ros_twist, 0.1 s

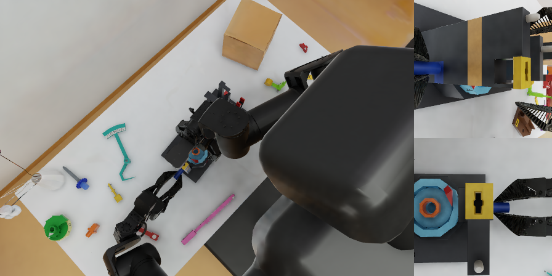R 274 34 118, -2 15 -99, 99 13 0, 95. L 261 142 66, 12 -85 -52, -99 -13 -1, 16. Camera 140 119 1049, 14 -14 -98, -70 -71 0

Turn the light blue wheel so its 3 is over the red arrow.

right_twist: {linear: {x: 0.005, y: 0.008, z: -0.033}, angular: {x: 0.01, y: -0.03, z: 0.00}}
right_gripper: {position: 0.095}
left_twist: {linear: {x: 0.000, y: 0.000, z: 0.000}, angular: {x: 0.00, y: 0.00, z: 0.00}}
left_gripper: {position: 0.004}
